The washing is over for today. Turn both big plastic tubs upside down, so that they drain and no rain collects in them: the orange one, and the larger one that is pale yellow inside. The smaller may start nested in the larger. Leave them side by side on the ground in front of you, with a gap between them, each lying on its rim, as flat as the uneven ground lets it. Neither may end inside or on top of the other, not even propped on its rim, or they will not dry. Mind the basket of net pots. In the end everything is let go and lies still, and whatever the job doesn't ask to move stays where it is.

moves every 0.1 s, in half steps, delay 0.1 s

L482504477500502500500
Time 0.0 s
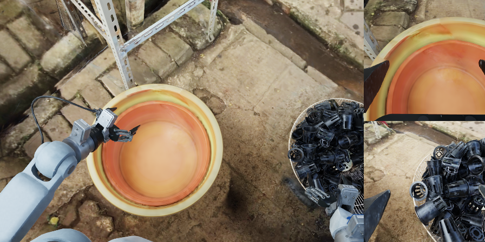C571 R610731292508554584600498493102e590691140 L457736340550560562579497439102e371687214

L464510452499504503500
L454516444497504503500e481428445
L457514445499506503500e481422450
L453518442497506503500
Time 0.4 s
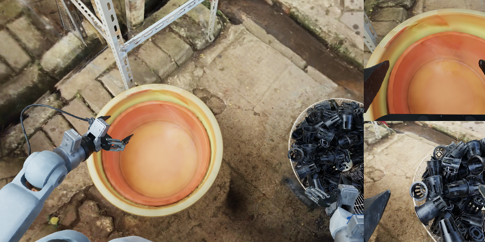C571 R610731292508554584600498493102e590691140 L450738330552561560576498436102e369679205

L453518442497504503500
L455518445499504503500
L457520445499506503500
L455524445497504503500
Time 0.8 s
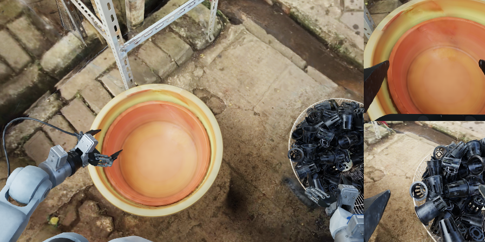C571 R610731292508554584600498493102e590691140 L441742317554562557573499432102e371668193

L455526445497504503500
L456526443497506503500
L455528445497506503500
L457530446497504503500
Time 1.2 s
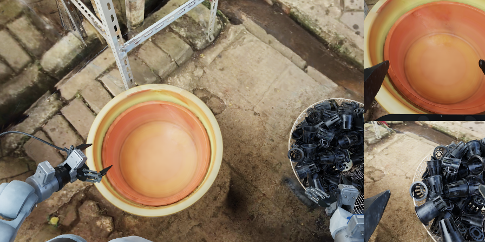C571 R610731292508554584600498493102e590691140 L434746307556564553570499429102e373661186

L457532445497504503500
L459532446497506503500
L461538445497506503500
L466540445497506503500
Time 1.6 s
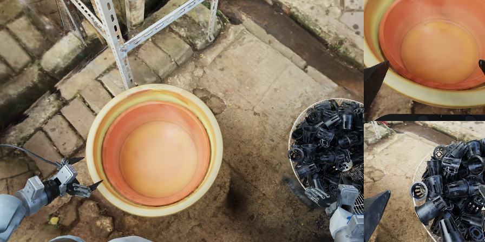C571 R610731292508554584600498493102e590691140 L427752297557565550566500425102e375656182

L469540448496504502500
L479526466
L482524473498502501500
L486522473499504503500
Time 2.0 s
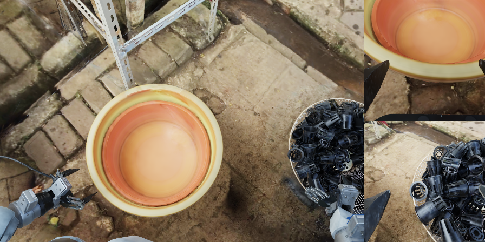C571 R610731292508554584600498493102e590691140 L422757289558566548564500423102e376654180

L484524474499504503500
L491518478
L490516482498502501500
L494514485
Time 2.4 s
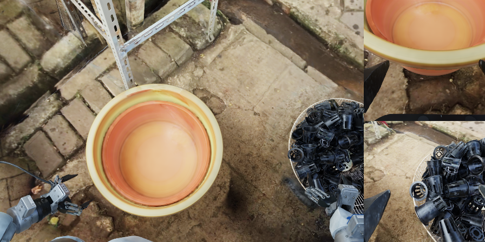C571 R610731292508554584600498493102e590691140 L420761285558567546562500422102e377654179

L492512486
L494510487
L493512488498502501500
L494510487
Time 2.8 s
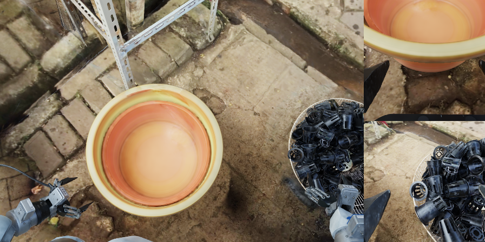C571 R610731292508554584600498493102e590691140 L419763283558567546562500421102e377654179

L497506493
L498504496
L498502496
hold
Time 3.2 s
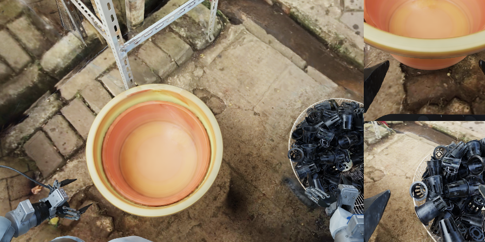C571 R610731292508554584600498493102e590691140 L419764282558567545561500421102e376656180

hold
L503530501
L506560504
L506570508
L512568512
L519568518
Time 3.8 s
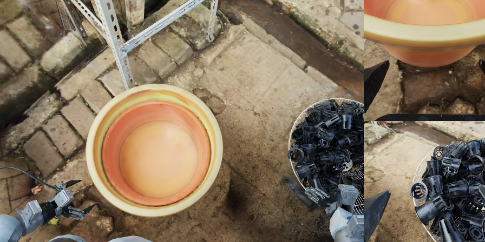C571 R610731292508554584600498493102e590691140 L421778284558568545561500421102e376664184

L520554517
L530544524
L540542533
L533524525
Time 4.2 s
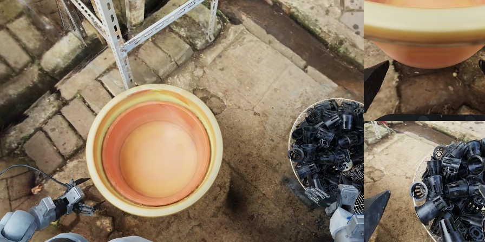C571 R610731292508554584600498493102e590691140 L427787288559567545561500421102e375673188

L527512521
L527510523
L541502535
L549498538
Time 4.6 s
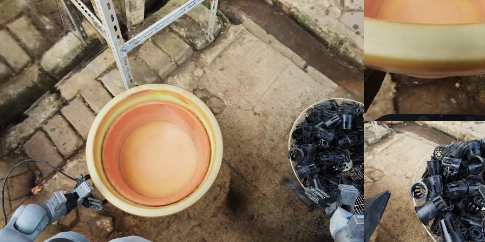C571 R610731292508554584600498493102e590691140 L432789292558568545562499421102e376679192

L558496543
L568490556
L556486550
L555486546
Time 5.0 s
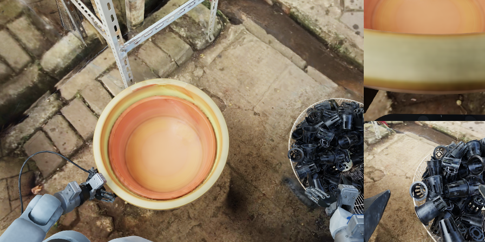C571 R610731292508554584600498493102e590691140 L443790300557569544562499421102e377686197

L560490548
L556488544
L558486545
L562490547
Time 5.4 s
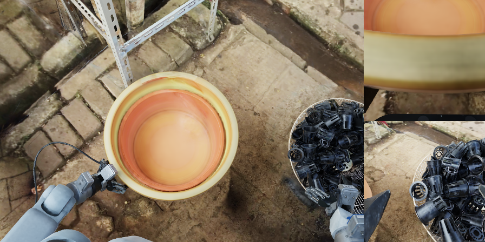C571 R610731292508554584600498493102e590691140 L451791307557569544562499421102e378692201

L558486543
L558486543
L561490546
L555488542
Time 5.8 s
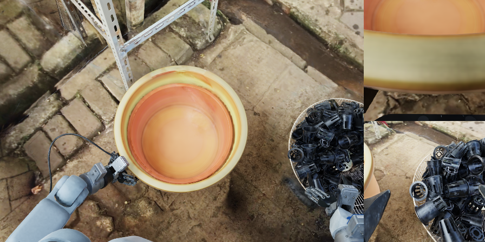C571 R610731292508554584600498493102e590691140 L460789313558568545561500421102e380698206

L500500500500500500500
L500500500500500500500
L491516493495498504500
L505500507
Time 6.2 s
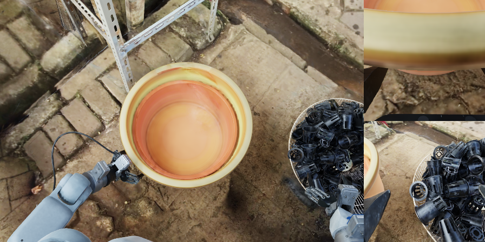C571 R610731292508554584600498493102e590691140 L461791314557569544562499421102e381699207

hold
hold
R479500522503498497460 L506492504
R460502543506498493460 L510486509
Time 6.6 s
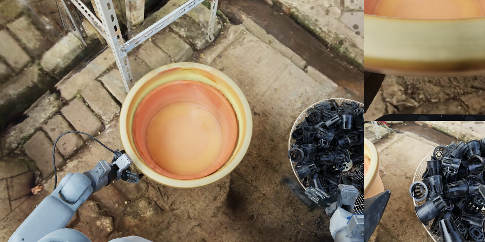C571 R608731295509553584600496492082e592691142 L461790314557570544562499421102e381700208

R443500555508496492460e542500536 L514480513
R459500537507496495460e546480526 L511484510
R461506536504494494460 L516488513502502499500
R458510549503494492460 L525486518
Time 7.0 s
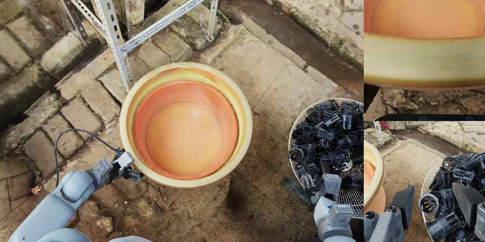C571 R601731303510549586599491494032e598692148 L463789315557570543561499421102e381700209

R451508558502494490468e539516561 L530480524504504498500
R468506538501496493482e537498545 L525480522505504496500
R469508539501494493500 L531482522505504496500
R466514552501494491500 L538486523
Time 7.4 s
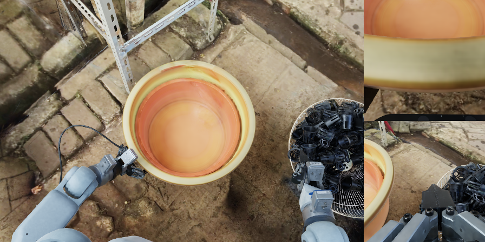C571 R593732312510547588599485497000e603695158 L467788318558570543560499420102e382703212

R459514561501492491500e519528570 L542484528505502496500
R472510540501494493500e524506551 L531486522
R478512540499494492500 L531490522
R473518553497492488500 L534490524
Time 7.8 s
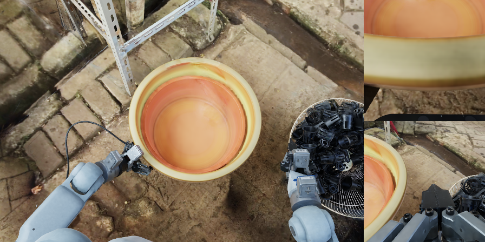C571 R587735322508547588598479502000e606699169 L472787322558569543560500420102e384706215

R467516564499490487500 L542486528
R477514543499494492500e517504556 L531488522
R480516544497494493500e521498559 L531490522
R476520556494490487500 L534492524
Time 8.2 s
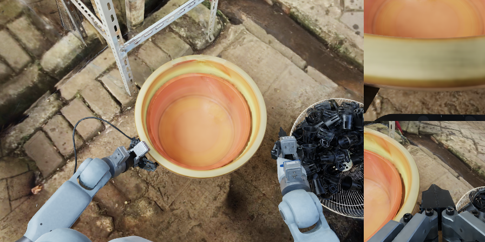C571 R582737332507547588596471508000e607704182 L477787326558569543560500420102e387710219

R471522565494490487500 L542488528
R483516542496494491500 L530488520
R485520541493492490500e514490559 L530488520e507510525
R482526555492490486500e517486575 L534490524e512514532
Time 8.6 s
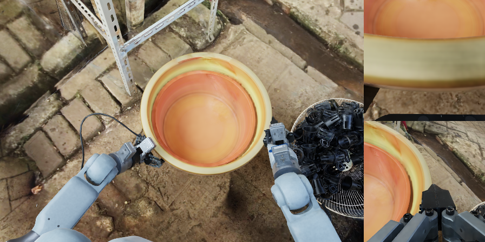C571 R577741343505550586592465515000e607705195 L482787329558569543560500420102e390713223

R480524565493488483500 L540486528
R486518543496492491500 L531488522
R490522543493492490500 L531490522
R487528556490490487500e505478578 L534490524
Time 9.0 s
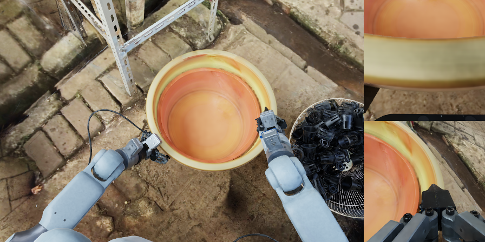C571 R573746355503555584587457525000e609703210 L488787333558569543560500420102e393716228

R484526564490490487500e505472587 L539486529
R495520544493492488500 L529488522
R495518535493494490500 L523488518
R497520534493494490500 L522490515e503502523
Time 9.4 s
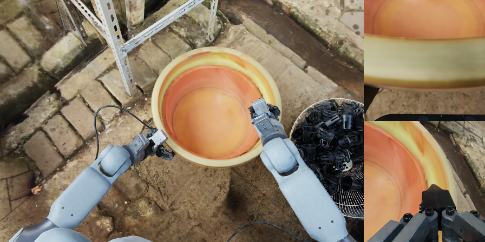C571 R571750364503559581581451532000e609699223 L493787336558569543560500420102e396718231

R493516534494494492500e501474548 L522488517e501502523
R500514526495496493500e507472541 L517488514
R501508522497496493500 L516488513
R498510516496496495500 L516488511
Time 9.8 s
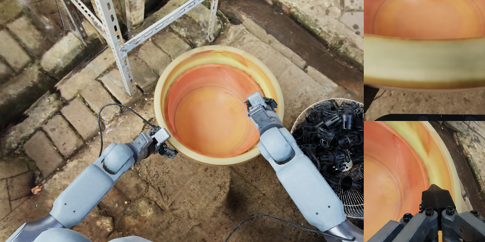C571 R570752369503561579578449536000e608696229 L495787337558569543560500420102e396718233

R496510515 L515488509
R499508513498498496500 L513488510
R497508512498498496500e507472527 L513490510
R497506514497498497500e509466531 L516488511e497498519
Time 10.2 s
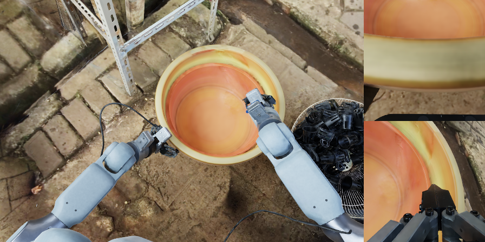C571 R568754372503562578577449538000e608694233 L496787338559569543560500420102e397719234

R505502511498498494500 L513488510e494496518
R503502503 L508488509
R497504499 L508488508
L508486508
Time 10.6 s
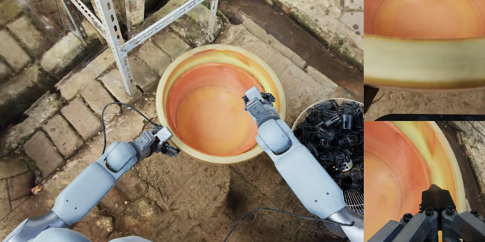C571 R569754373504563578576448539000e609691236 L496787338558569543560500420102e396718236

L508486508
L508486508
L508486508
L507488506
L506490504
L505494502
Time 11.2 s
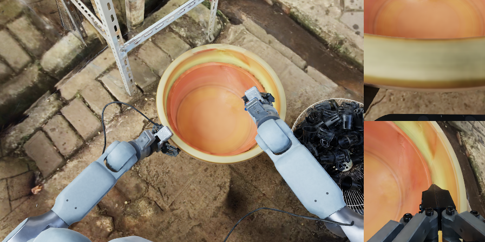C571 R569754373503563578576448539000e609691236 L497786339559568544560500420102e396718236

L503496501
hold
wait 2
R502528510496496491500 L484498489
R503556523493494483500 L468496477
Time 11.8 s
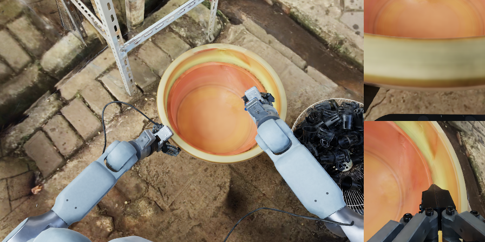C571 R569756374504564577574446541000e607691238 L497785339560567544559500419102e395718235

R505570526491494480500 L454500470
R508544514494498487500 L470500480
R513542514494498487500 L461492484e465470489
R514556522495496483500e472486547 L439486479498498501500e450458480
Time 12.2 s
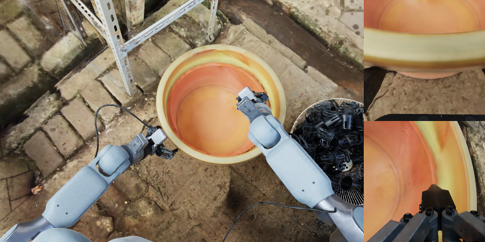C571 R570766378509566574565440546000e602691245 L492782335561566544559499419102e389713231

R511570526491496480500e463488555 L423482479498496501500
R515542515494498485500 L450498480
R518540516497498488500 L449496493496496502500
R521554524496496485500 L436486499497492499500
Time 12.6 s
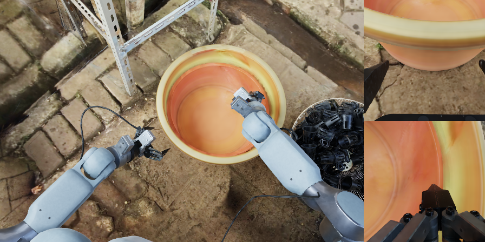C571 R571776383514568572557435550000e596690253 L482776333562564545561498420102e382706228

R519570524493496483500 L422480505497490499500
R520540515495500489500 L448496496496494502500e474468490
R532538514496500491500 L449496502498494501500e475468493
R535550522496498491500 L439488505497494497500
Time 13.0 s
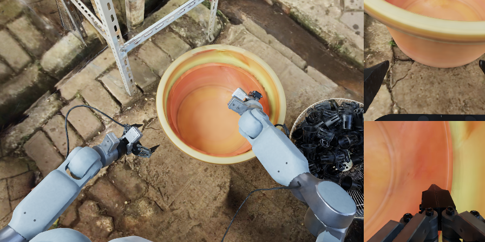C571 R573786387518569570550432554000e587692259 L472770335561562549564497423102e377700224

R543560523496500491500 L423484513497490499500
R535540511498502494500 L445496508498492501500
R536518502 L450496506497494499500
R529504507 L438488512497492497500
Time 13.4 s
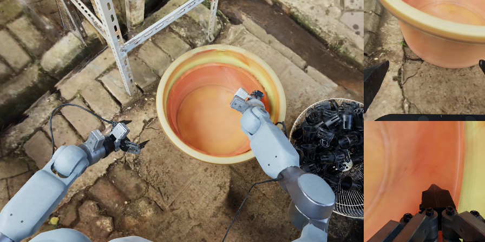C571 R579794390520569569547431555000e579693263 L463765338562560552567494426102e374696222

R526500510 L422484521497488499500
R518498507 L447498509496492500500
R519498505 L450498511497492499500
R522500506 L437488516497490497500
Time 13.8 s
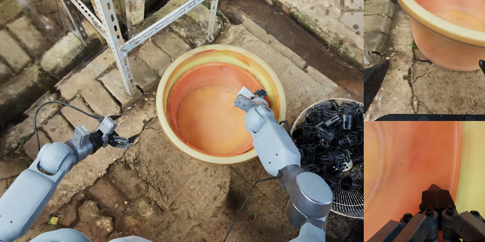C571 R581794392519570569547432556000e578693264 L453759342561557555571492430102e373693219

R527500506 L424484522497488497500
R523500503 L446498512497492499500
R520500502 L449498513497492499500
R523498503 L438490518496490495500
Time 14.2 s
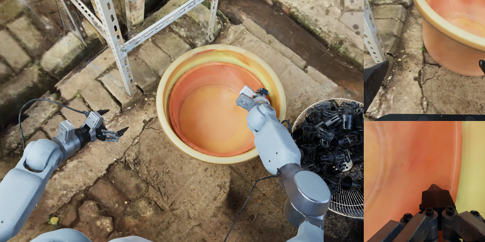C571 R583794393519570569547432556000e577693265 L444754346560554559574489434102e372692218

R529498503 L426484525496488495500
R529498503 L447498514496492500500
R503488488498502496540 L449498513496492500500
R475478472495502498540 L443490518496490495500
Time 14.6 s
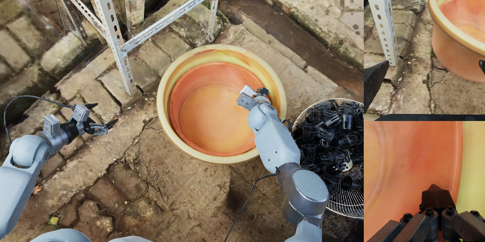C571 R583794392519571568547432557008e578693264 L435749351559552562577486438102e372691217

R450472469496498502540 L429486526496488495500
R454478485500496504523 L448498516496492500500
R447478479494496507510 L449494518497490499500
R449470467490498507500 L442486523498490494500
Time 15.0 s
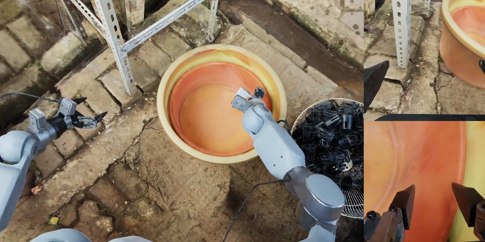C571 R576791386519574565547435560049e585690262 L426744356557549565580483442102e372691218

R440460467491496508500 L429482528498488494500
R452474479494494507500 L447496518495490498500
R457472477491494508500 L451494519497490497500
R456468464485496511500e527460506 L443486524498490494500
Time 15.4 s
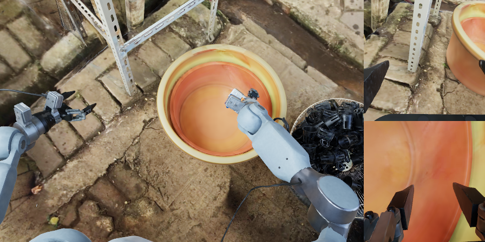C571 R566784379512580559549444566049e591685261 L415738362555546569583479448102e371691219

R447458464487494510500 L430482530498488494500
R462470477492494506500 L450492519497492497500
R464474472488494507500 L451494519497492497500e488484514
R460470458482494510500 L443486524496490495500e486482517
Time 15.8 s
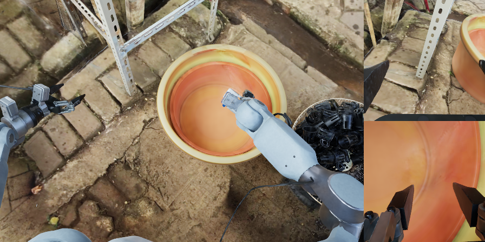C571 R558779373506585552551453572049e595677262 L408733366554543572584476451102e371690222

R459458461483492507500 L430484530496488495500
R473474472489494505500 L451496517495490498500
R472476471487494506500 L450494519497490497500
R460474456481494511500e500442515 L442484527497490493500
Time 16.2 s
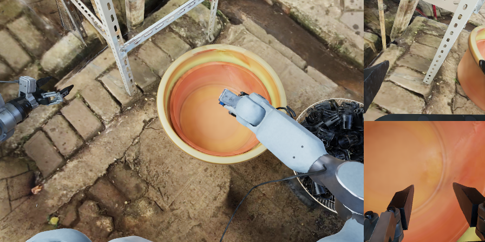C571 R550773364498592540550466580049e596663267 L397728373551541576586472457102e369688226

R456462458481492511500 L432480534497488493500e485478526
R474476474490494507500 L452492521497490497500e487476514
R474482470488494507500 L475512502494496502500
R463480450479492511500e490448513 L488520492
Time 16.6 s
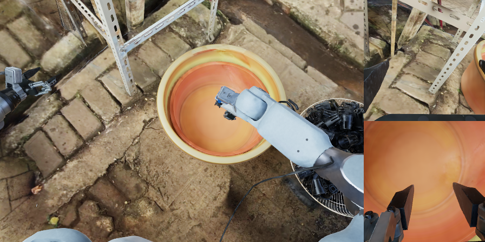C571 R543768356489595528548480585049e596654269 L391724377549539578587470461102e367686228

R462472457481494511500e486440517 L489516494
R467474458481492511500 L489516494
R462480447475490513500 L491516493
R469482459481494511500 L491516493
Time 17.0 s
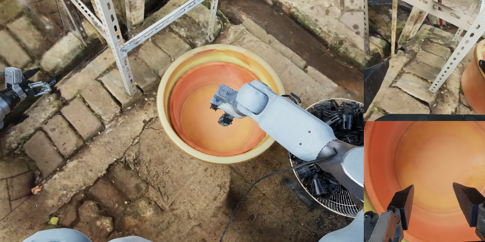C571 R536764347481597513544497590049e593647271 L391724377549540578587470461102e367685229

R468486461481494511500e480470513 L491516493e490482498
R467492453480492513500e476472515 L491516493e490480498
R474494461482494510500 L491518493
R491498480489498505500 L491518493
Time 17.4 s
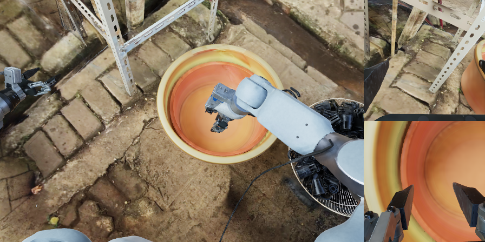C571 R529762338473596498540513591049e590643273 L391724377549540578587470461102e366683229

R489508485493498503500 L491516495
R488514481492498506500 L491518495
R486518478492496506500e482500510 L494514496
R491514484493498503500e482496510 L497508497
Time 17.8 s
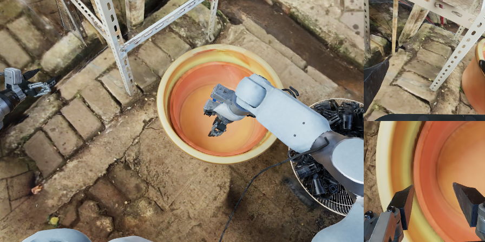C571 R526764335469595492537520591049e588643274 L391725376548541578587470461102e366683229

R495510489494498502500 L497506497
R494508492495500504500 L497506497e495488498
R494510487494500502500 L497504499e494486501
R492510486494498502500
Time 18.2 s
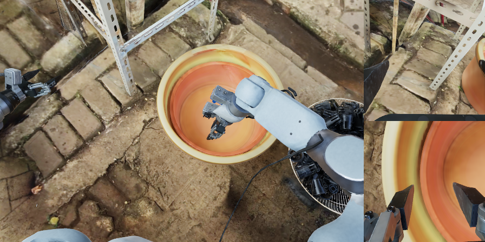C571 R525765332468594487536524590049e586644275 L390725376548541577587470462102e365682229

R490510487495498504500 L497504499
R495508493
R499504498e491494504
Re491492504
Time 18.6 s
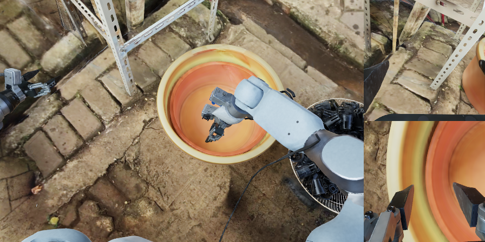C571 R524767331466593485535527590049e586645276 L390726376548541577587470462102e365681229

hold
hold
hold
hold
R496528491500500500483
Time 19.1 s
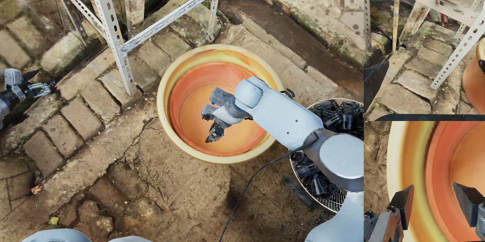C571 R524767331467593486535526590049e585645276 L390726376548541577587470462102e365681229

R492556482499500498482
R491546478497500499488
R491544480
R492558482
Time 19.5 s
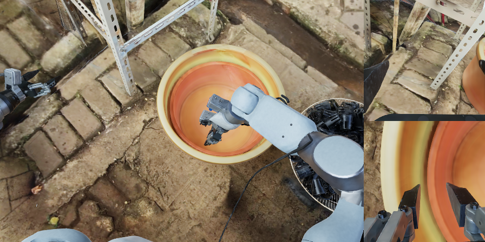C571 R523777328467593486535526590033e584650277 L390726376548541577587470462102e365681229

R494546481
R494532481
R493530483
R490528476
